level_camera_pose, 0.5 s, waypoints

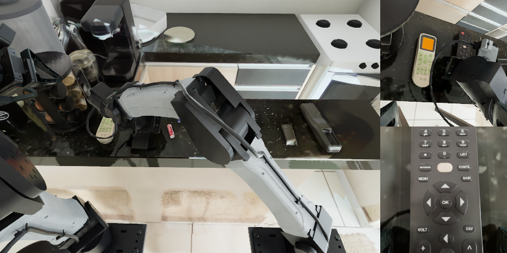R -157 535 443, 7 82 56, 100 -2 -9, 84. L -322 287 346, 30 75 59, 90 -43 8, 75. Camera 550, -1 78 62, 100 1 0
R461634361507582556600498491084 L420572336530575559590457508075

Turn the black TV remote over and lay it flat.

R461621360506583556600498491085 L420572336531575559590457508075
